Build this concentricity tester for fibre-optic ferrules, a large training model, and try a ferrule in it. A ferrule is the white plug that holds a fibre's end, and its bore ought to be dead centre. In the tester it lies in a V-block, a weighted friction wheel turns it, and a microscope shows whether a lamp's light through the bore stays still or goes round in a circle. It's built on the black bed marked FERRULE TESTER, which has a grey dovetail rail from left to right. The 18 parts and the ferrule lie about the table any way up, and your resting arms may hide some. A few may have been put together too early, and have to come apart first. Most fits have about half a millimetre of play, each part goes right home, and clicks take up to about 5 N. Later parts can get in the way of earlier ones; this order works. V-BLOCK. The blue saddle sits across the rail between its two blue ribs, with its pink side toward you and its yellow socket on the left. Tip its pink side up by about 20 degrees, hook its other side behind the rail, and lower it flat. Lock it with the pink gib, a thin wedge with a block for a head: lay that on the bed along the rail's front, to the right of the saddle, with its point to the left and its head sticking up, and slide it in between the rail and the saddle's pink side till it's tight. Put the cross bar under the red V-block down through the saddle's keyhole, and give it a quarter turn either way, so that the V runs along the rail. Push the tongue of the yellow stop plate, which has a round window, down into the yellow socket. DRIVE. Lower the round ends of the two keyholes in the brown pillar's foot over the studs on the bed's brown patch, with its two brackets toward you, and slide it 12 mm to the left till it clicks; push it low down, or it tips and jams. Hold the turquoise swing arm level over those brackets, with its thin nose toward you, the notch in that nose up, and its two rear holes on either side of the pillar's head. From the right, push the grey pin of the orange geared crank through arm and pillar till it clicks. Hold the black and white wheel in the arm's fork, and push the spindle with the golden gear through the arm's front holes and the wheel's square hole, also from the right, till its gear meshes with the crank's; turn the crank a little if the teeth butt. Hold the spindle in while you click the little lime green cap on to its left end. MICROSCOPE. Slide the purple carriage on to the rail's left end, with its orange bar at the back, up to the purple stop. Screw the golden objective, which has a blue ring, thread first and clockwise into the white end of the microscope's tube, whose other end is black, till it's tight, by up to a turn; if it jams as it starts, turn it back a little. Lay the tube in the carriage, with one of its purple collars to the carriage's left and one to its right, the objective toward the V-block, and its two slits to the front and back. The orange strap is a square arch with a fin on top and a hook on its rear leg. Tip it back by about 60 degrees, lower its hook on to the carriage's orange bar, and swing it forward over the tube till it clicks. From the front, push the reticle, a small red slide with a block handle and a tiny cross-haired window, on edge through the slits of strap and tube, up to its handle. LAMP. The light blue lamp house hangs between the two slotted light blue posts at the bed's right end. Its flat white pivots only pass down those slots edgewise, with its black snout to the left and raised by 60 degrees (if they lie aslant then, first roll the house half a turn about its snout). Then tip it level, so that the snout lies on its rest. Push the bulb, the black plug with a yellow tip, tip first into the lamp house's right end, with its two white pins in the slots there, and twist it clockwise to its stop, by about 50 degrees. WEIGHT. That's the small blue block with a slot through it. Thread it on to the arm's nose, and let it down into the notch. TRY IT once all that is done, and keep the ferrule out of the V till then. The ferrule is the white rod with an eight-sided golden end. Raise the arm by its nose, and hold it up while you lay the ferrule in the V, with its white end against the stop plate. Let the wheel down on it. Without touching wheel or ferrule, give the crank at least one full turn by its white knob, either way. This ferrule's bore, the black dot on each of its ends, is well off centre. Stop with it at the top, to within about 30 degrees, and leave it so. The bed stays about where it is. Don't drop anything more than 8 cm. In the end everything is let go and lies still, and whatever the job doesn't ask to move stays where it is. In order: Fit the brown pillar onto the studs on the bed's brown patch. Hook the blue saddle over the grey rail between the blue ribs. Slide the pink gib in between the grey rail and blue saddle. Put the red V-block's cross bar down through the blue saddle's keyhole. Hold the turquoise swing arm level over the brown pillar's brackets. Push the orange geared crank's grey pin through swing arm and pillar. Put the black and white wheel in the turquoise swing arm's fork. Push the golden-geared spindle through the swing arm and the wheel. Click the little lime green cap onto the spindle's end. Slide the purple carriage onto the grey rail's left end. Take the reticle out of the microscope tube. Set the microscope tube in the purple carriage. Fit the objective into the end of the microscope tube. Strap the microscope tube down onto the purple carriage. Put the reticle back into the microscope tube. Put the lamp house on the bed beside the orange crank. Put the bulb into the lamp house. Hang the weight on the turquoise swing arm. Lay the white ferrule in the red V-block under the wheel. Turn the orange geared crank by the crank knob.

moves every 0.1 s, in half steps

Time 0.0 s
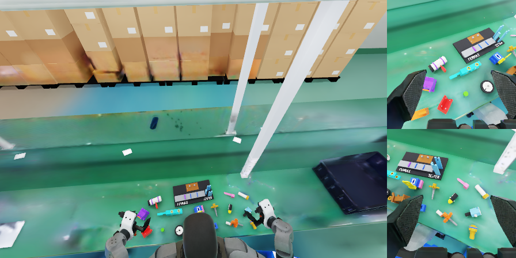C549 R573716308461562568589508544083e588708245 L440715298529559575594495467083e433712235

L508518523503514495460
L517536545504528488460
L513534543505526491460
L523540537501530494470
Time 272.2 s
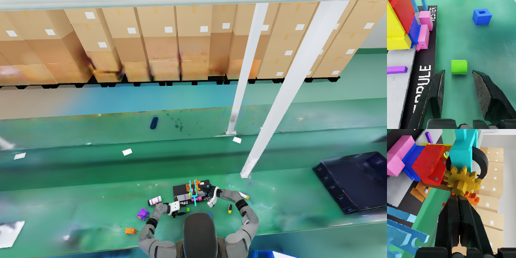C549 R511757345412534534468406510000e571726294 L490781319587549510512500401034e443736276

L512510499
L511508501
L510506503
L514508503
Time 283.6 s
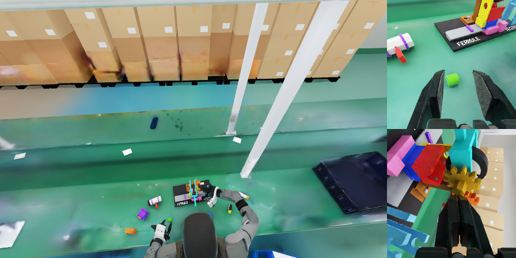C549 R511757345412534534468406510000e571726294 L464768302530542586595496469035e436717232

L490488510505542507500
L486496509504540509500
L485500508503540511500e489498521
L481506506501540512500e491504520
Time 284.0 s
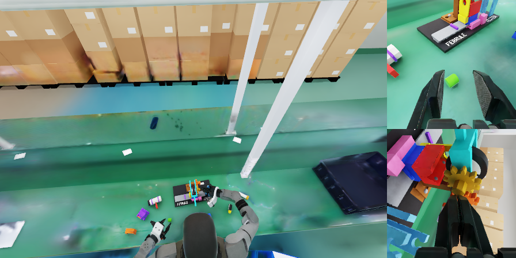C549 R511757345412534534468406510000e571726294 L464768301550543575583501445035e433715237

L479510505499540515500
L478514502496540516500
L477516501494540515500
L480516499492540511500
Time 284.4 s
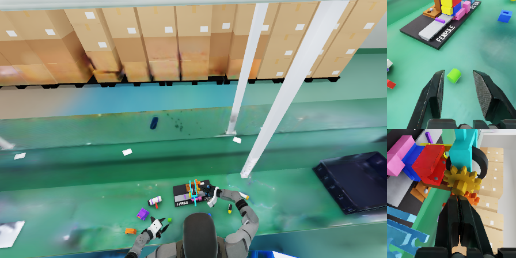C549 R511757345412534534468406510000e571726294 L462770301564549559566504425035e431716242

L482518499490540510500
L486514504488542509500
L489510508486542509500
L494506511486540509500
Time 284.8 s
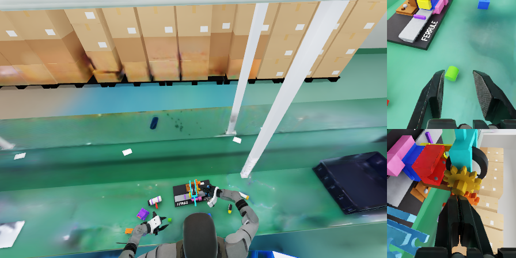C549 R511757345412534534468406510000e571726294 L462772302575555536542501409035e431720250

L498502512487538507500
L497500514490538510500
L492500519491538513500
L482506513494526515500
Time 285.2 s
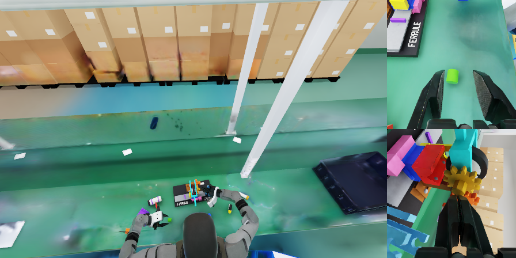C549 R511757345412534534468406510000e571726294 L463773303578561513518498402035e431722258

L476510507498514512500
L472510505501506512500
L479502514506506510500
L483500516507504508500
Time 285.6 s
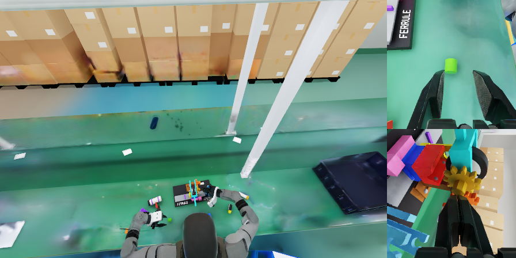C549 R511757345412534534468406510000e571726294 L460776302574567506511496401035e431723260

L483500516505502507500
L484498517506502506500
L484498517506502506500
L487494516505502503500
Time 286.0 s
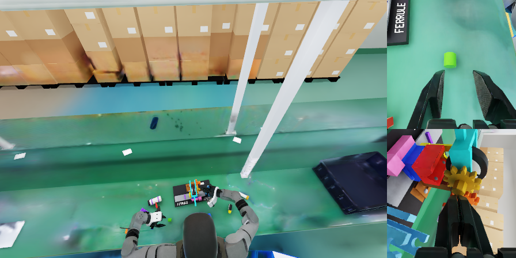C549 R511757345412534534468406510000e571726294 L458777301572569503507497400035e432724261

L491492518
L492490519506496501500
L495490518506496501500
L495488518506496501500
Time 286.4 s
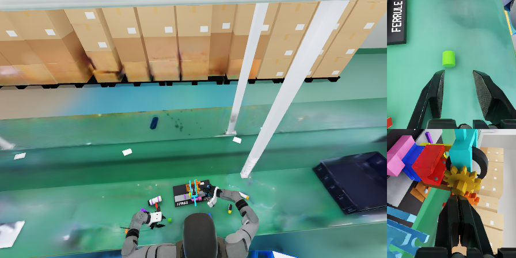C549 R511757345412534534468406510000e571726294 L458778301572570502506497400035e432724261

L494488520504496500500
L493490517504496500500
L495492513
L499496506
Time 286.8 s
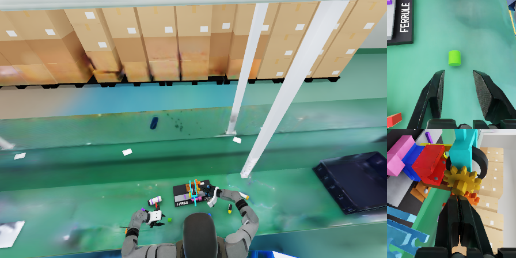C549 R511757345412534534468406510000e571726294 L458777303571570504508499400035e432724262

L500496504
hold
hold
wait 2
L512510504
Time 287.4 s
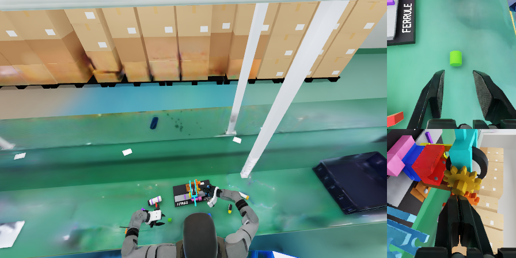C549 R511757345412534534468406510000e571726294 L458776304571570505508499400035e432724262

L522520505501498498500
L521522502
L518524496
L516522495
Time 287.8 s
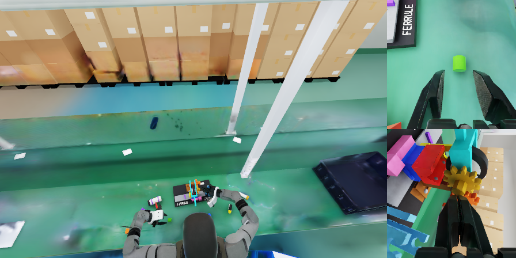C549 R511757345412534534468406510000e571726294 L461779305572569507510500400035e432726262

L520524497
L514518496
L512514495
L509514496
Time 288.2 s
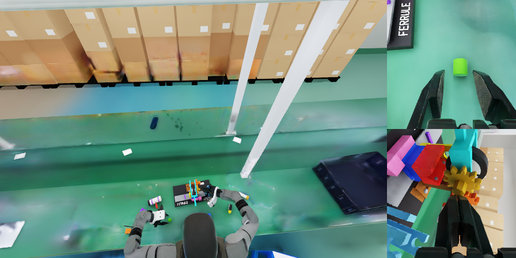C549 R511757345412534534468406510000e571726294 L462781305572569507510500400035e433727263

L514516496
L514516494
L512516495
L510514494
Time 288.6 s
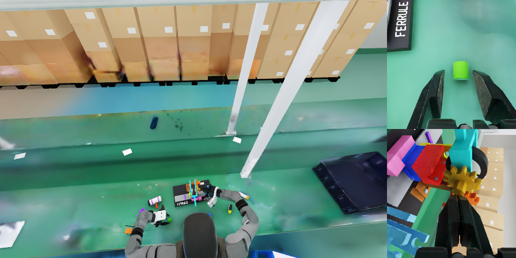C549 R511757345412534534468406510000e571726294 L464782305572569507510500400035e434728263

L510512494499502502465
L506508497499502502465
L506506494498504499479
L504506493498502499483
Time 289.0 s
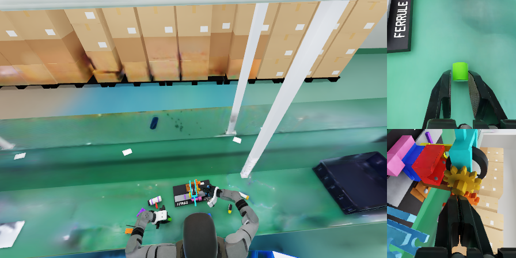C549 R511757345412534534468406510000e571726294 L465783306572569507510500400019e434728263

L503506495498502499483
L503506495497502501483
L502506492
L501506494
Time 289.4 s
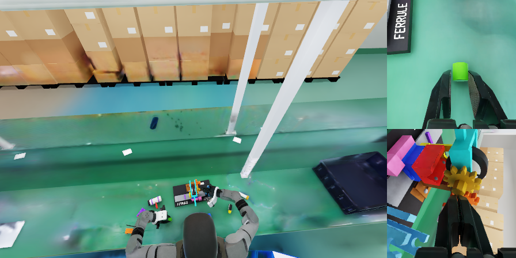C549 R511757345412534534468406510000e571726294 L465783306572569507509501400018e434728263

L501506494
L500504496
L500504496
L500504496
L500504496
L500504496
L501488498500500500490
L500472500
L503454506503500499490
L509440521508498498490
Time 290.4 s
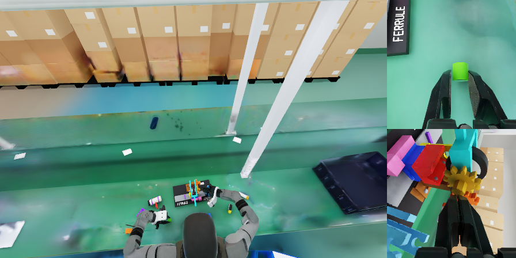C549 R511757345412534534468406510000e571726294 L465779304571570505508499400018e433726263

L525446543514496499490
L538458564521494500490
L544466571522494501490
L544466571526494503490
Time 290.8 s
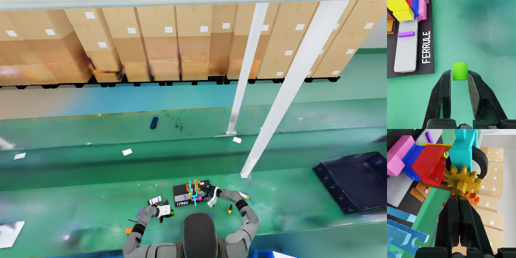C549 R511757345412534534468406510000e571726294 L471773314571569514511509401018e432725265

L541466567525494504490
L540464565525496504490
L545454572529494504490
L550442579536492506490
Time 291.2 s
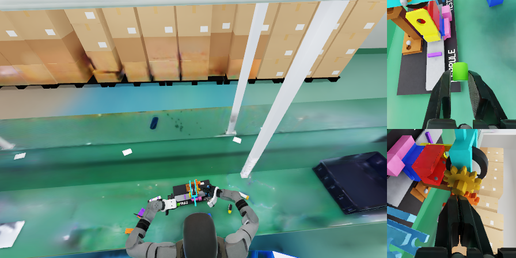C549 R511757345412534534468406510000e571726294 L479767325568568527513524404018e434726269

L547438573536492506490
L539442562532494504490e515512526
L527452546526494503490e513512518
L521454541524494502490
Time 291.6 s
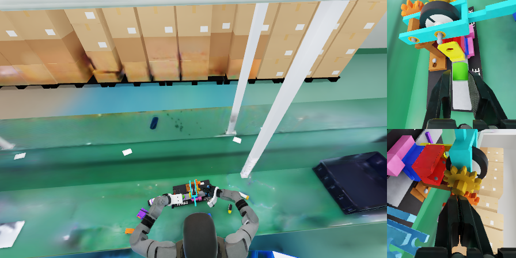C549 R511757345412534534468406510000e571726294 L485760334566565539516538409018e436728274

L512458533520496501490
L513464527516498500490
L509476521512498499490
L509484516509498500490
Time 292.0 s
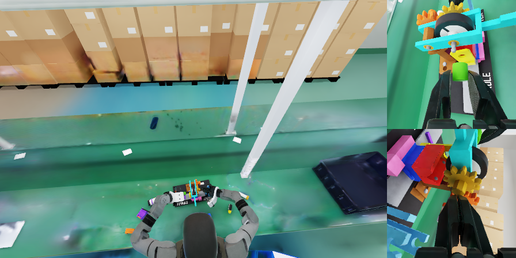C549 R511757345412534534468406510000e571726294 L487757337564563544517544412018e437728275

L510490515507500499490
L513494514507502499490
L510494515
L507492513
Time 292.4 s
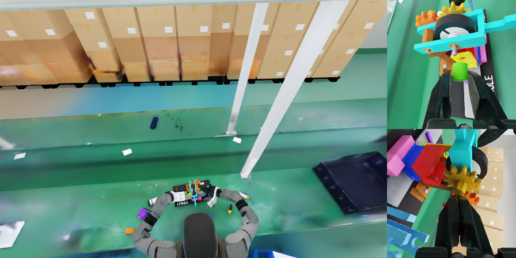C549 R511757345412534534468406510000e571726294 L488758338564563544517544412018e438729276

L503488511
L502486508
L502484508
L502484508
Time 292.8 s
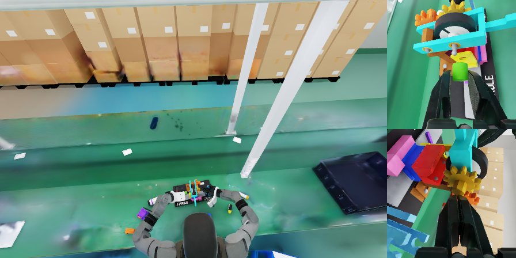C549 R511757345412534534468406510000e571726294 L489759339564563544517544412018e438729277

L502484508
L503486506
L502490505
L501492503
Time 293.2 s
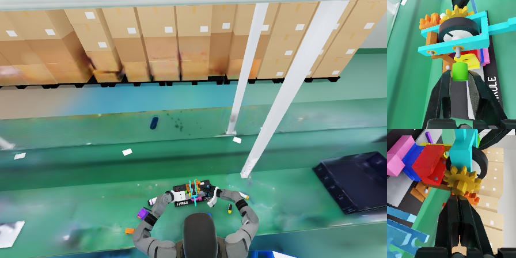C549 R511757345412534534468406510000e571726294 L489757339565562545517546413018e438729277

L499496502
hold
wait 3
L504502500
L510502503
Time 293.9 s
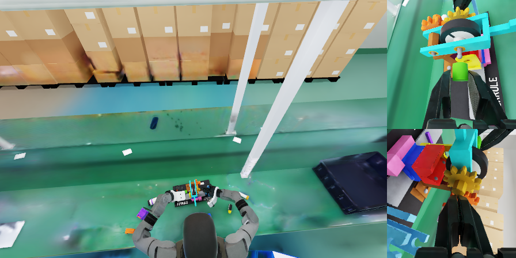C549 R511757345412534534468406510000e571726294 L489756340565561546517547413018e439729277

L513502505
L510506503
L503508499
L501508498
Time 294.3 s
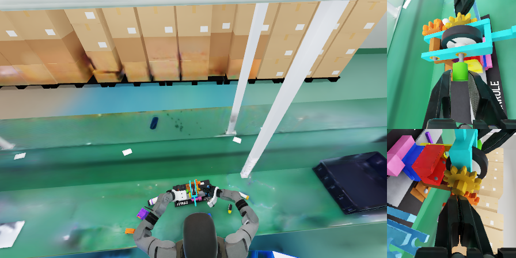C549 R511757345412534534468406510000e571726294 L491756340565561546517547413018e439729278

L500506500
L499506497
L501506498
L500504500
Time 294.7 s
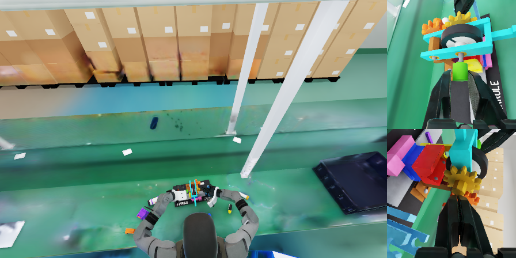C549 R511757345412534534468406510000e571726294 L491757340565561545517547413018e439729278

L500504500
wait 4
L500502500
L501504498499500502490
hold
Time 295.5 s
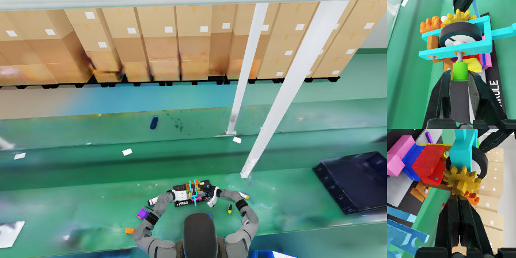C549 R511757345412534534467406510000e571726294 L490757340564562545517546413018e439729278

hold
L503498499
L506498501
L511498501
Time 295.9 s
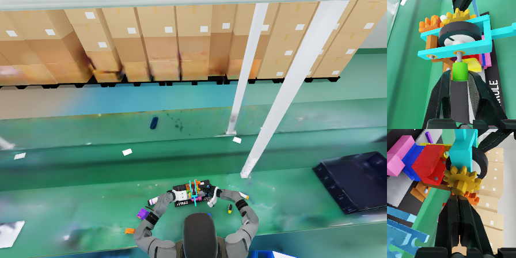C549 R511757345412534534467406510000e571726294 L491758340564562545517546413018e440730278

L511500501
L511500501
L515500501
L518500501
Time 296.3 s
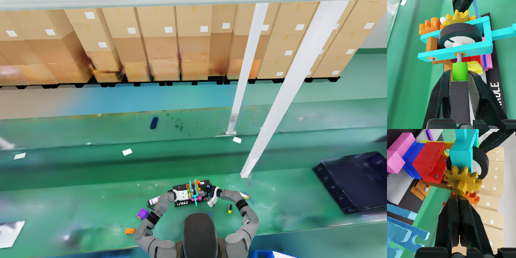C549 R511757346413534535467406510000e572726294 L492757341563563545516546413018e440730279

R496500495 L518502501
R494498494 L500500500
R494500494 L500500500
R492498494
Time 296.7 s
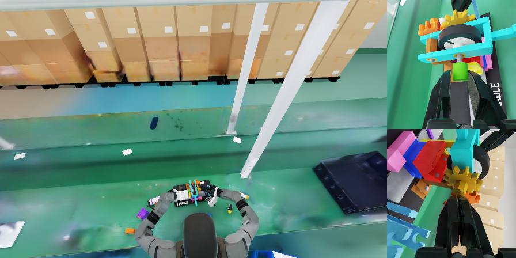C549 R512758346413535536467406510000e572726294 L492757341563563545516546413018e440730280

R494498494
R494498494
R493498496
R495498497
R495498497
R495498497 L501496498
R495498497 L502492496499498497490
R495498497 L502492496
L505494496
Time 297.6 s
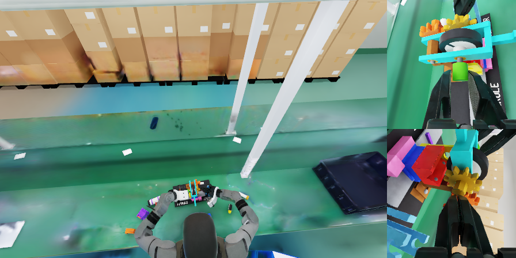C549 R510757345412534534467406510000e571726294 L492757341563563546517547413018e440730279

L505498498
L511498501
L509498500
L513498500
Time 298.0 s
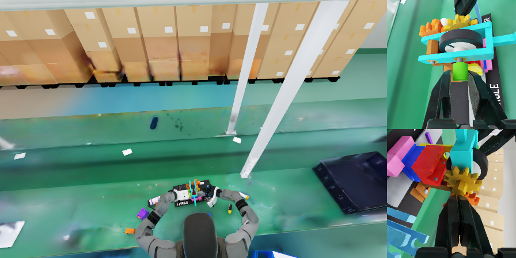C549 R510757345412534534467406510000e571726294 L493757341563563546518546413019e441730280

L515498501
L515496501
L514496499
L515494497502504496490
